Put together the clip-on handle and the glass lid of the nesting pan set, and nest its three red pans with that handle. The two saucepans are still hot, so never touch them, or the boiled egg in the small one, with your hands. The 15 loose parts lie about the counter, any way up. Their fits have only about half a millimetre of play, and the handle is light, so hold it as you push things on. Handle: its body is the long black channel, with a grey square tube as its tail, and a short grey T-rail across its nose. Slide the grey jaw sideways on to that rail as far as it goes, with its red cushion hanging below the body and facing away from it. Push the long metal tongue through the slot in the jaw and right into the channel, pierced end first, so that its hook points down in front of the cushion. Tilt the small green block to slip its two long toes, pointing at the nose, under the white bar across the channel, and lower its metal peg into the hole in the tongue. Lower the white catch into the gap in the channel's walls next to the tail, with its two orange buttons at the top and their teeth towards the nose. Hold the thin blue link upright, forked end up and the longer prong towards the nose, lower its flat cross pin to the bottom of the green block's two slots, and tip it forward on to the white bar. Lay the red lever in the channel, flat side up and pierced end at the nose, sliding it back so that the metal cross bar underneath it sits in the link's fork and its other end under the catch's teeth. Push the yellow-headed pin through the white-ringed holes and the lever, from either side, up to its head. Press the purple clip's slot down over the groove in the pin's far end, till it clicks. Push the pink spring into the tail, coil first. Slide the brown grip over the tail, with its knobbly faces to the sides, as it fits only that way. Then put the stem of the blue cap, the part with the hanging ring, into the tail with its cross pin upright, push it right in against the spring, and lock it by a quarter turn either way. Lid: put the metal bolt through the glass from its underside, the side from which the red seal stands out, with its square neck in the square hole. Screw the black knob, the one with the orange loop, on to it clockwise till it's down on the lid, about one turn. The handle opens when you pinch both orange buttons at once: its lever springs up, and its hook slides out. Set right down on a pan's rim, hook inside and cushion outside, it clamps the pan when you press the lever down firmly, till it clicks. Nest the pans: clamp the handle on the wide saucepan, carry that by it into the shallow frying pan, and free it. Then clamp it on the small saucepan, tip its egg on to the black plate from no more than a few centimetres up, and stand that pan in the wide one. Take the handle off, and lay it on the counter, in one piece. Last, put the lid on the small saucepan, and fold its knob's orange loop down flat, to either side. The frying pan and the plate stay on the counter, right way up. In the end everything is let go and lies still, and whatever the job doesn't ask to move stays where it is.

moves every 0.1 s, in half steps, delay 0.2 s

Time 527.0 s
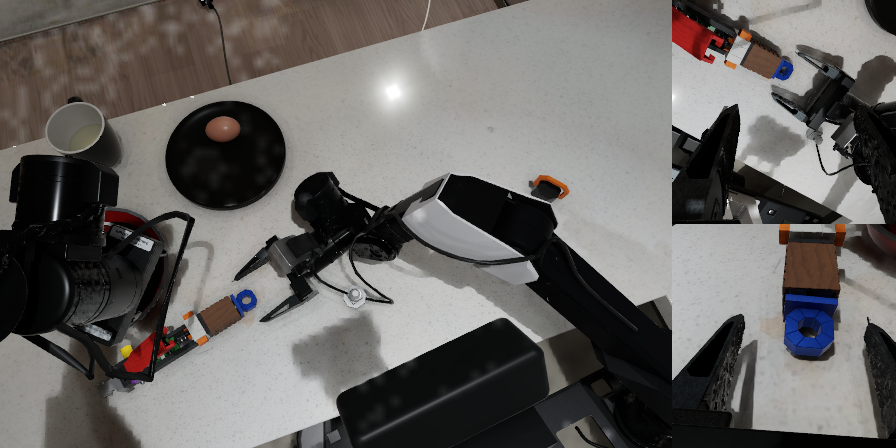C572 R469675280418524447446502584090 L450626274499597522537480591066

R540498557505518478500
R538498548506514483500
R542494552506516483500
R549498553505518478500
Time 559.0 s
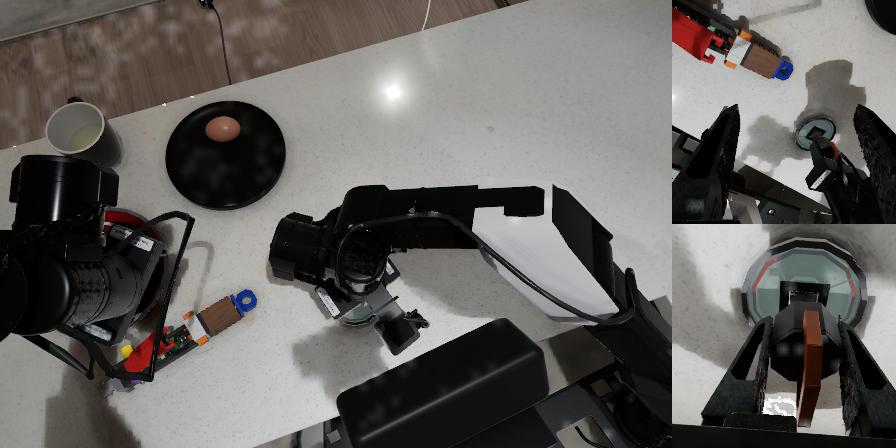C572 R507669279501600500418501443036 L450626274499597522537480591066

hold
R500502500
R499504502
R501506503
R501506503
R503506503
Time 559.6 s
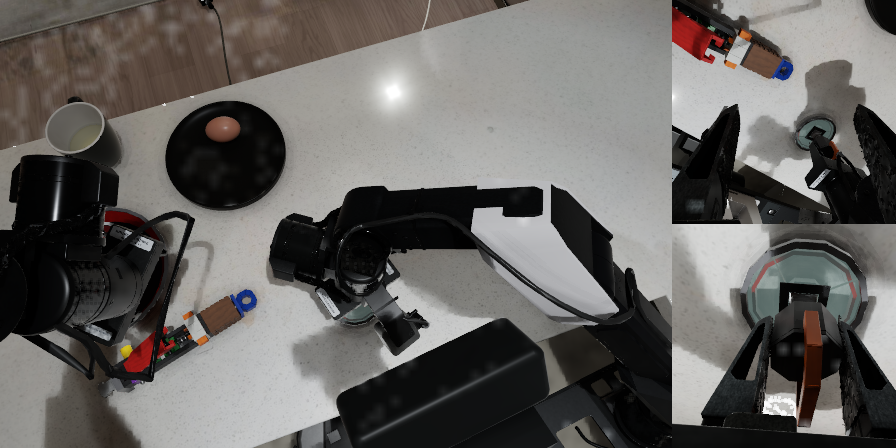C572 R507669279501600500418501443036 L450626274499597522537480591066

R503504503
R502502501
R499500497
R496500498
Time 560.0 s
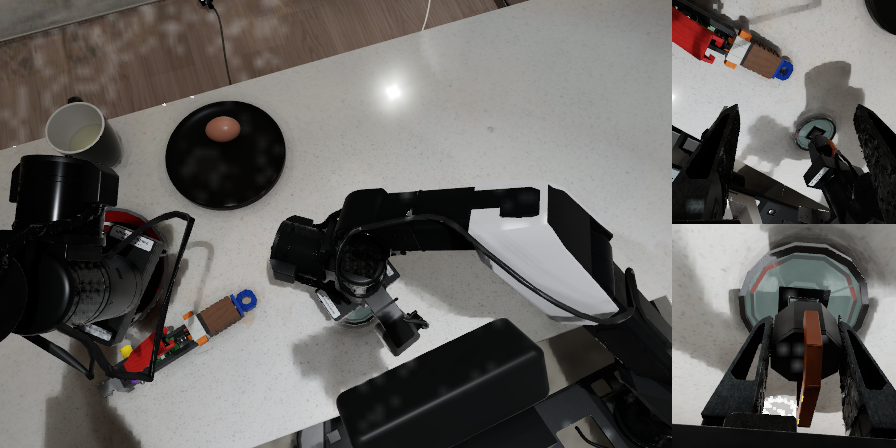C572 R508670278501600500418501442036 L450626274499597522537480591066

R496502500
R497502503
R498502505
R499502506
R502500505
R505500504
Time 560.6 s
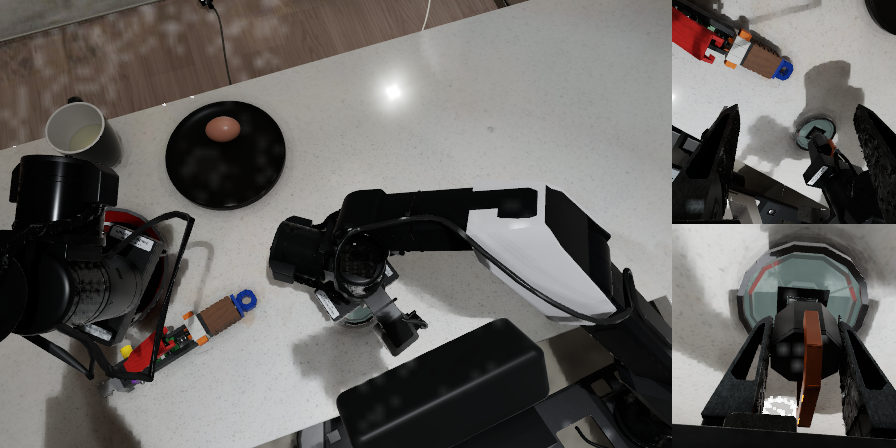C572 R507671279501600500418501442036 L450626274499597522537480591066

R504500502
R503502499
R502502496
R499502497
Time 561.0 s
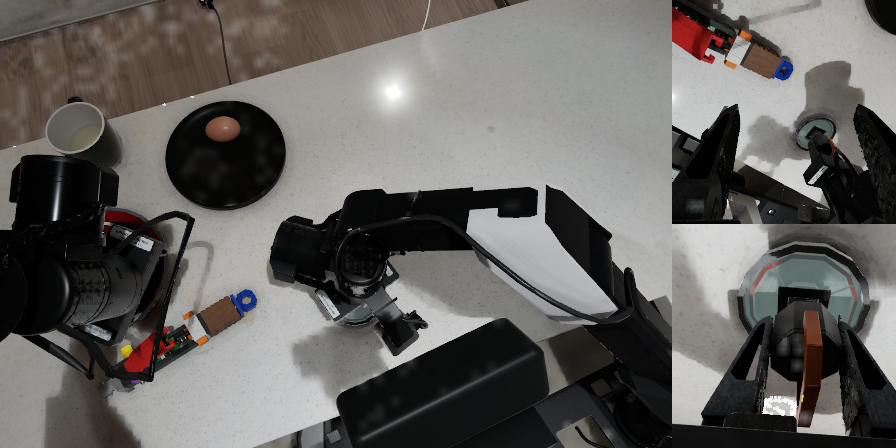C572 R507671279501600501418501442036 L450626274499597522537480591066

R498502499
R499502502
R503504503
R503510503
R502512501
R502516501
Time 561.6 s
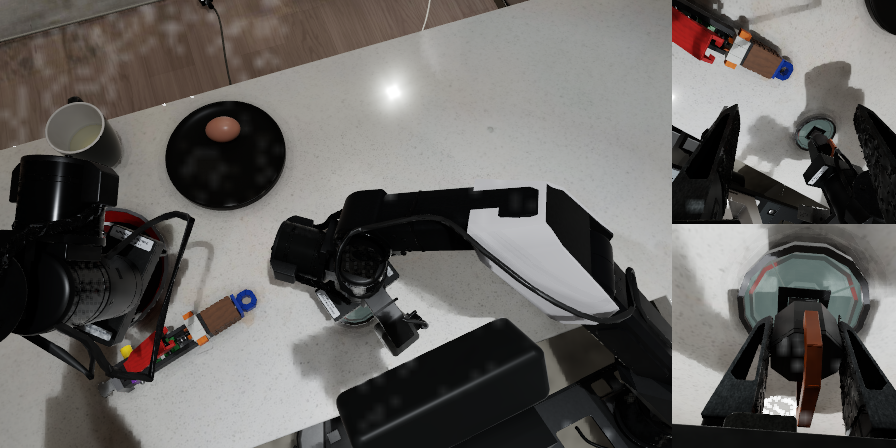C572 R507671279501600501418501442036 L450626274499597522537480591066

R500500500
R500500500500500500490
hold
hold
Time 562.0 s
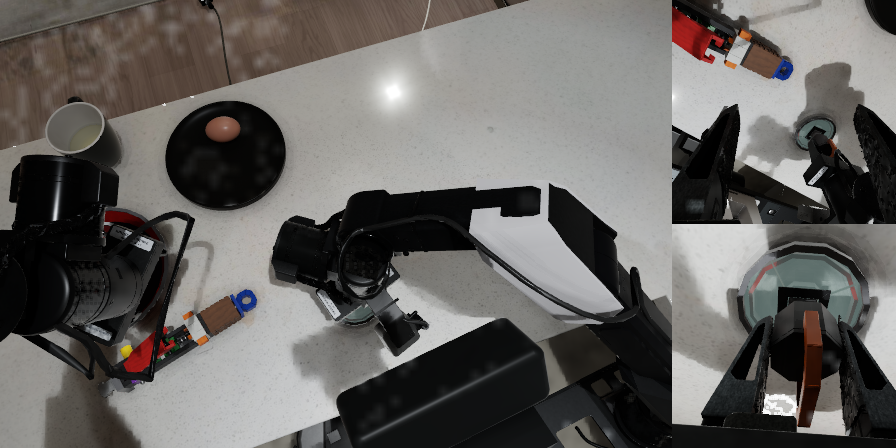C572 R507671279500600501418501442036 L450626274499597522537480591066

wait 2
R500500500
R500498500498502499490
R502500501
R505502502
R504502500
